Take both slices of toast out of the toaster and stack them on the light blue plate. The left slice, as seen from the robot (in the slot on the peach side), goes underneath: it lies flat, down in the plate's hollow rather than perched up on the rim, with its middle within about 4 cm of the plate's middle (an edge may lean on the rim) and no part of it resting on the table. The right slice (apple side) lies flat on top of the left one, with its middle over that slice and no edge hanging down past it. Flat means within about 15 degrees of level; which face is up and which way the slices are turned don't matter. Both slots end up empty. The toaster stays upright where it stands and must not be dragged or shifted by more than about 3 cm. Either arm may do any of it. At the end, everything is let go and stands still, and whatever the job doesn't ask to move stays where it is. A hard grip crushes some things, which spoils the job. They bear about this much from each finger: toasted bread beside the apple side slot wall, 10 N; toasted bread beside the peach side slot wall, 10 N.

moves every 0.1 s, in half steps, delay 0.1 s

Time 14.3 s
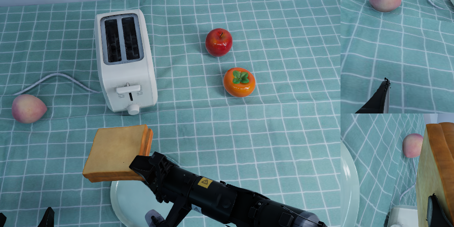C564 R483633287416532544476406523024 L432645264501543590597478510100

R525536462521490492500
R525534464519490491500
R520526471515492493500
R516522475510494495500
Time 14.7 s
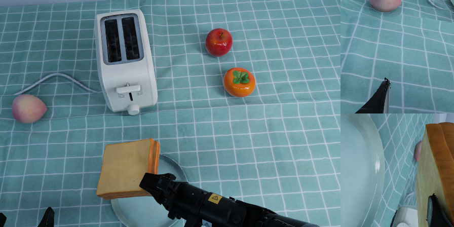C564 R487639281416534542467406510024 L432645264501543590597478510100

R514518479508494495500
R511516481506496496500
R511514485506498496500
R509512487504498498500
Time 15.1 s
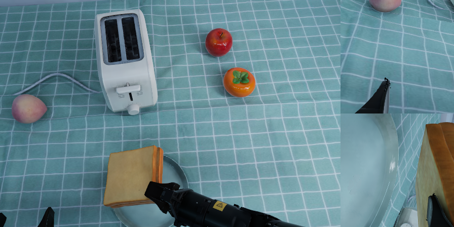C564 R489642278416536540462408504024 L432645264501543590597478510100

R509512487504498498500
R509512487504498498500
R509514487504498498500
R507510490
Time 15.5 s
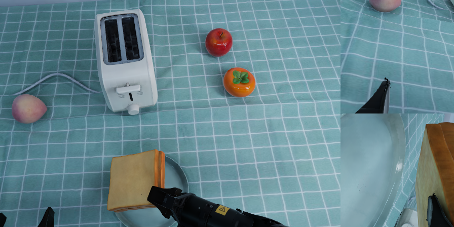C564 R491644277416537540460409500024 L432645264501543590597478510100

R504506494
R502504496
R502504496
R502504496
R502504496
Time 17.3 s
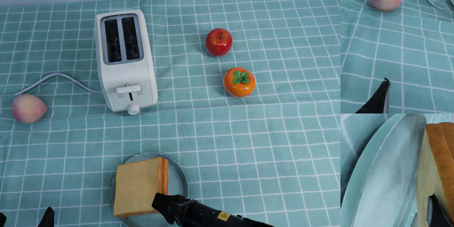C564 R492651275416537540459409500024 L432645264501543590597478510100

R502516502
R502516502
R502510502
R500506502
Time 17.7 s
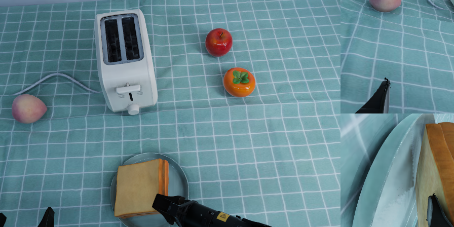C564 R492654275416537540459409500024 L432645264501543590597478510100

R502504500
R502502500
hold
hold
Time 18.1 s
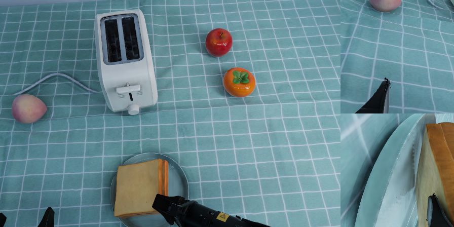C564 R492654275416537540460408500024 L432645264501543590597478510100

R502502500498500500536
R502502502498500500536
R500500500498500500523
R500500498
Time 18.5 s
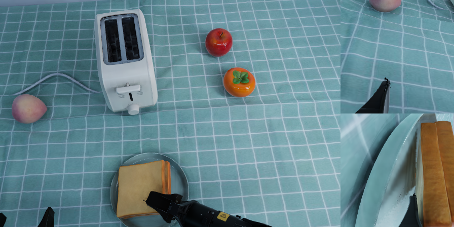C564 R492654275416537540460408501055 L432645264501543590597478510100

hold
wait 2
R518502495498500494500
R535502493495502486500
R555504488492504477500
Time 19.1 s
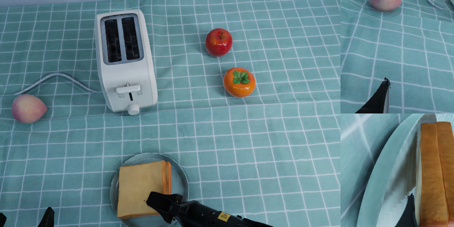C564 R494654275416538540459409501059 L432645264501543590597478510100

R565506487488506471500
R563488489492506479500
R555468490495506488500
R539432493498504494500
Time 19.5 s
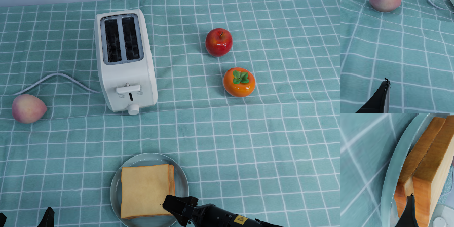C564 R503653273422549540449414506059 L432645264501543590597478510100

R524408496
R512432499
R506464502
R504490502
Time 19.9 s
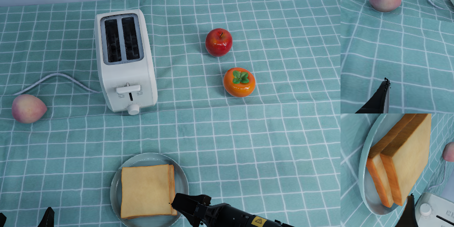C564 R507641272423550540448415507059 L432645264501543590597478510100

R500494502
R498492504
R498492504
R498492504
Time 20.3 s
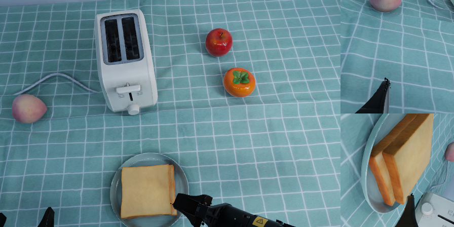C564 R507641272424551540447416507059 L432645264501543590597478510100

R498494502
hold
hold
hold
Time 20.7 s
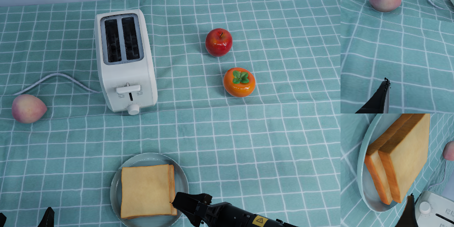C564 R507640272424551540447415507059 L432645264501543590597478510100

hold
hold
hold
hold
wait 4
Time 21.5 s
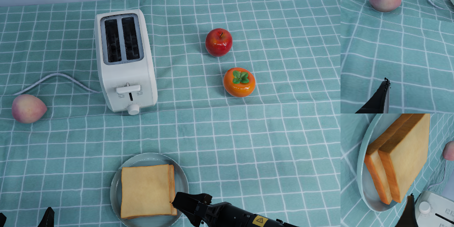C564 R507640272424551540447415507059 L432645264501543590597478510100

hold
hold
hold
hold
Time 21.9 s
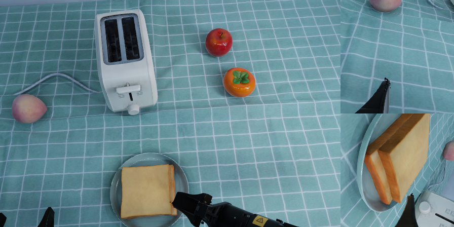C564 R507640272424551540447415507059 L432645264501543590597478510100

done
